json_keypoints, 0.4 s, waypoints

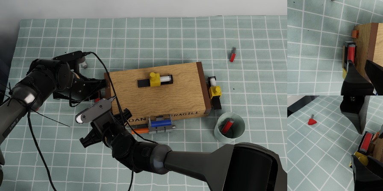R 259 149 73, 61 46 -65, 60 -80 0, 15. L 315 165 96, 19 -19 -96, 12 -97 21, 26. Camera 3 0 849, 38 3 -93, 0 -100 -3
{"right": {"points": [186.2, 94.1, 150.5, 248.7, 163.3, 73.0, 269.7, 135.5, 73.0]}, "left": {"points": [292.3, 187.9, 211.7, 317.4, 142.9, 100.9, 312.1, 187.2, 91.2]}}

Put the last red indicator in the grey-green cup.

{"right": {"points": [186.3, 94.0, 150.6, 253.2, 157.4, 73.0, 265.2, 141.5, 73.0]}, "left": {"points": [299.2, 181.5, 168.4, 326.3, 136.7, 58.0, 321.1, 182.1, 48.2]}}
